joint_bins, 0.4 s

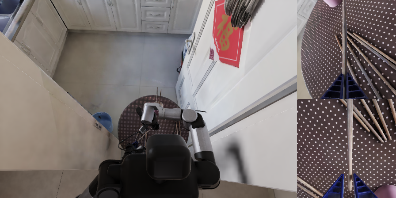R joints -88 -18 85 -76 -83 82 -142, 325 1 103, -12 -11 -99, 75 64 -16, 16. L joints 33 43 -44 -135 -47 34 75, 211 132 95, 75 -29 -59, -64 -55 -54, 6. Camera 37 37 1314, 39 0 -92, -2 -100 -1

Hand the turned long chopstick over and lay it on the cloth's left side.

116 123 118 122 118 140 129 42 131 125 131 130 126 125 121 0
